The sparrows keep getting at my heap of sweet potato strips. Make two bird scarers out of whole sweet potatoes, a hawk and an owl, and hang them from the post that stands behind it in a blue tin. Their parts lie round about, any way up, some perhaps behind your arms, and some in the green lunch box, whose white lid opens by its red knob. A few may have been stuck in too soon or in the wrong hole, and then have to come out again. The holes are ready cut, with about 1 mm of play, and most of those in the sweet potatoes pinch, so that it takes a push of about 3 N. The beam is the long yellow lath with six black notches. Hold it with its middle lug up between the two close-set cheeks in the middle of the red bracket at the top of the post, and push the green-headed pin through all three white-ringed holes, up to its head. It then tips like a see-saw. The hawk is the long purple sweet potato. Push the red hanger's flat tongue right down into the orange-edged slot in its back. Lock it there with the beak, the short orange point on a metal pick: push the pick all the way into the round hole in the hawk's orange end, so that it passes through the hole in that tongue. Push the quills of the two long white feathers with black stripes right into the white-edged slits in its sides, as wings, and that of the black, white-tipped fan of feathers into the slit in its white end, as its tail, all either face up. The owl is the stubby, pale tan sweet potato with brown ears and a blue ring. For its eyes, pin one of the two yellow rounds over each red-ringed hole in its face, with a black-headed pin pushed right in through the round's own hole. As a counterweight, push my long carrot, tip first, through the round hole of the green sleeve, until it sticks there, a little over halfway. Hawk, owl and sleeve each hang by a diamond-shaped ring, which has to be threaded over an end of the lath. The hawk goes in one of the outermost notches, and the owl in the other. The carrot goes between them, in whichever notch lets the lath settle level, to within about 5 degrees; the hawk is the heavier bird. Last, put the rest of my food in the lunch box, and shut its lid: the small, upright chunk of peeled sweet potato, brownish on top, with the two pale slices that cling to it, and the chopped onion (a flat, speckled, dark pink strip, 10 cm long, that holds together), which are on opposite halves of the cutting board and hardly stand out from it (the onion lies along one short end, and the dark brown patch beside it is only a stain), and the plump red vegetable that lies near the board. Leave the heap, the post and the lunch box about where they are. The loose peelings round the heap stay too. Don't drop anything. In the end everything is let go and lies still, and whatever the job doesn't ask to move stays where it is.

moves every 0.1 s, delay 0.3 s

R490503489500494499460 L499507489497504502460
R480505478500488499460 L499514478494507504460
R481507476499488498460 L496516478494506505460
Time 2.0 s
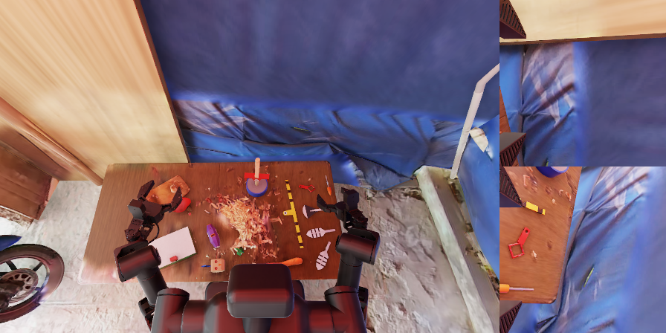C564 R587773361475558577596502529108e586765239 L418739359523525594597503476108e426768234

R482507476499489498460 L497516477494507505460
R478506473499487498460 L497517475493508505465e478486473
R481507476499488498460e517490477 L495516478493506505474e480487476
R482507476499488498471e518489478 L495517477493507505486
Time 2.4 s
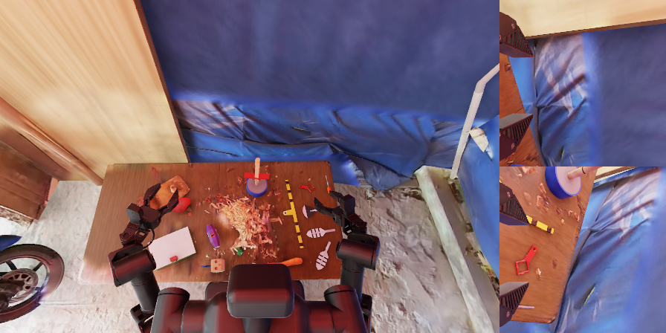C564 R580774354465559573590501543068e588764232 L418743352530532590594506467067e421766229

R481507473499487498485 L497518475493508505495
R482506476499488498494 L495517477493506505500
R481507476499488498500 L496517477493507505500
R477507474500487498500 L496518475493508505500
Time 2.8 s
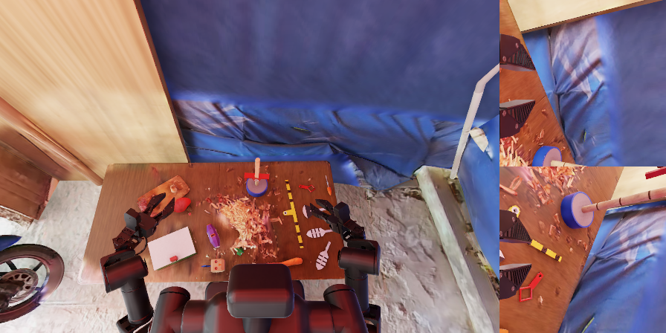C564 R570777345453560565581500559026e593761224 L417749342537542583589509456038e413761220

R479507475499488499500 L496517477494506505500
R479507475499487499500 L496516477494507505500
R477507474499486498500 L497517474493508505500
R479508475499488498500 L495516478493506505500
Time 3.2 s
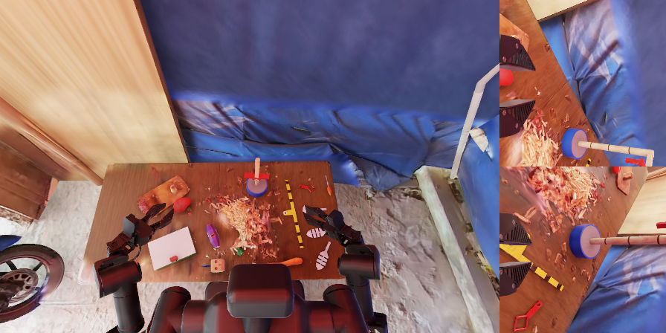C564 R562779336444561556570498572022e597757217 L416756333542552574583511445037e408756213

R479507475499488498500 L496517477493507505500
R477507473499486498500 L497517475493508505500
R479506476499487499500 L496516477493507505500
R479507476499488499500 L497516477493507505500
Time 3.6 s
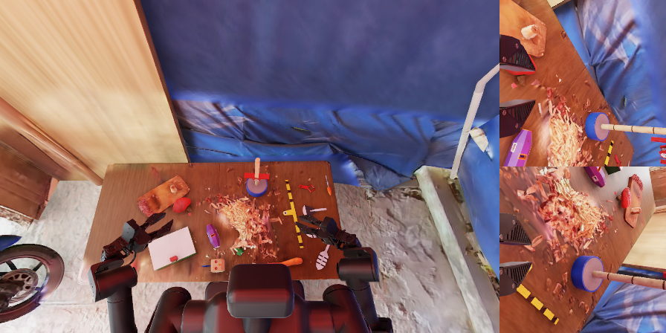C564 R553781326437563545556497583022e601754213 L415762324546561565576511436037e405751206

R477507473499487498500 L497518474493508505500
R479506475499488498500 L497516477494507504500
R479506475500487499500 L496516477493507505500
R477507473500486499500 L496517474493508506500
